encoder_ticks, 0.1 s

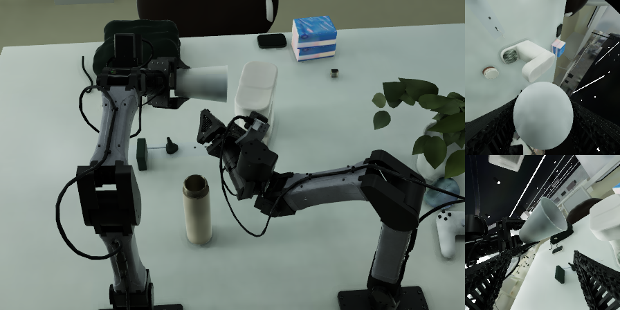R joints 62 95 57 48 45 39, 324 74 306, 95 28 12, 28 -64 -71, 94. L joints -4 96 103 -47 38 -87, 431 145 330, 54 -66 -51, 62 -9 78, 68. Camera -509 113 1123, 66 -6 -75, -8 -100 0
2759,3131,2700,2590,2557,2495,94,2003,3140,3216,1509,2485,1060,68

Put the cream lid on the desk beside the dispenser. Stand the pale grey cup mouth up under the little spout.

2738,3154,2664,2699,2599,2601,94,1973,3201,3257,1468,2529,945,61
